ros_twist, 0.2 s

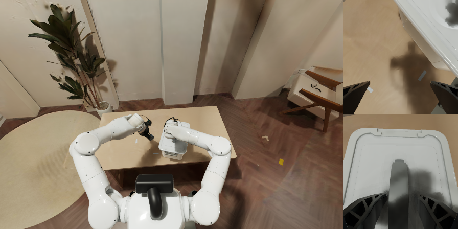R 549 -105 197, 47 -15 -87, -22 -97 4, 46. L 526 104 216, 27 -21 -94, -73 -68 -6, 85. Camera -129 -52 1206, 65 -2 -76, -1 -100 2

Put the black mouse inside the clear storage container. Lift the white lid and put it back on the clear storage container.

right_twist: {linear: {x: -0.049, y: 0.021, z: 0.108}, angular: {x: 0.01, y: -0.08, z: 0.01}}
right_gripper: {position: 0.053}
left_twist: {linear: {x: 0.000, y: 0.000, z: 0.000}, angular: {x: 0.00, y: 0.00, z: 0.00}}
left_gripper: {position: 0.085}
